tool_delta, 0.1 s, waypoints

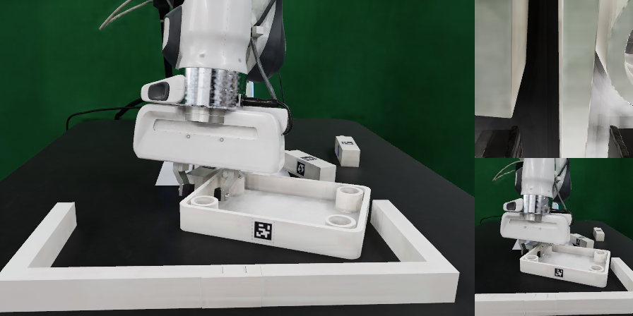R -41 210 560, -7 98 -20, 95 0 -33, 35. Camera 232, 0 28 96, 100 -1 0

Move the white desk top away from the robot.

R500500500500500499499
